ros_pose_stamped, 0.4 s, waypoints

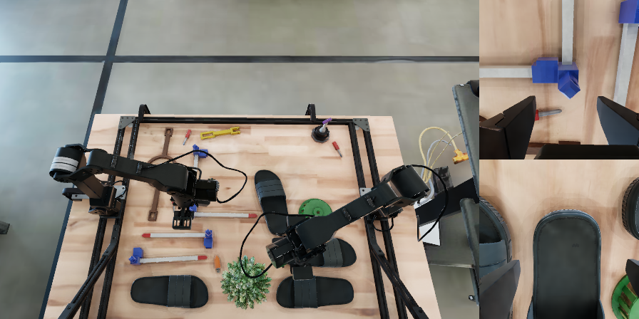R -144 -159 87, 1 -1 -100, 100 4 1, 78. L -12 184 95, -1 3 -100, -100 1 1, 46. Camera -294 14 1054, 43 0 -90, 1 -100 0
right_pose: {position: {x: -0.1438, y: -0.1589, z: 0.0870}, orientation: {x: 0.691, y: 0.723, z: 0.001, w: 0.006}}
right_gripper: {position: 0.0782}
left_pose: {position: {x: -0.0123, y: 0.1845, z: 0.0953}, orientation: {x: -0.703, y: 0.711, z: 0.012, w: 0.008}}
left_gripper: {position: 0.0464}

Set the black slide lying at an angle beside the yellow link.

right_pose: {position: {x: -0.1445, y: -0.1615, z: 0.0294}, orientation: {x: 0.695, y: 0.719, z: 0.002, w: 0.004}}
right_gripper: {position: 0.0795}
left_pose: {position: {x: -0.0125, y: 0.1842, z: 0.0952}, orientation: {x: -0.703, y: 0.711, z: 0.012, w: 0.007}}
left_gripper: {position: 0.0455}
